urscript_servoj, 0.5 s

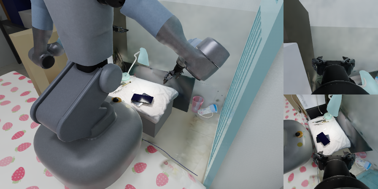R joints -60 30 8 100 5 -28 -53, 359 -278 293, 15 38 -91, 93 -37 -1, 104. L joints 72 -80 -32 -116 -9 24 6, 542 214 496, 96 -14 -24, -15 -99 0, 104. Camera -499 -594 905, 66 41 -63, 53 -85 1
servoj([-1.0443, 0.5193, 0.1328, 1.7535, 0.0917, -0.4954, -0.9194]) # right
rq_move(0) # right
servoj([1.2546, -1.3961, -0.5667, -2.0261, -0.1580, 0.4193, 0.1075]) # left
rq_move(0) # left

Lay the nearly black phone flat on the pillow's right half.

servoj([-0.9765, 0.4770, 0.0298, 1.7309, 0.0719, -0.4995, -0.9163]) # right
